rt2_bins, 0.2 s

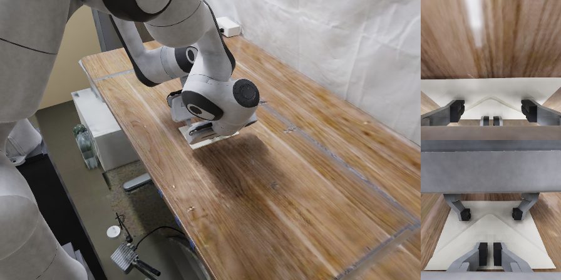R 524 -24 17, 5 53 -85, 100 -9 0, 8. L 530 31 15, -5 -57 -82, 100 -8 0, 78. Camera 127 -639 648, 39 63 -67, 85 -53 0

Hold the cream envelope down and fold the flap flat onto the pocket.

0 128 128 128 128 128 128 214 128 128 128 128 128 128 0
